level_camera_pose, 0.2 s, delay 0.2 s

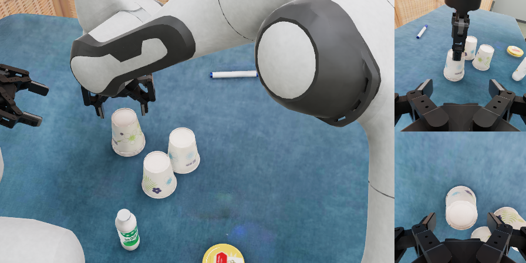R -155 781 654, 1 100 -2, 100 -1 8, 77. L -310 742 636, 86 50 0, 8 -14 -99, 85. Camera 892, 0 79 61, 100 0 0
R461695414501600498600499508077 L423685409586550500508486401085

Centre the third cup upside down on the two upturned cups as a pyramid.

R461703414501600498600499508077
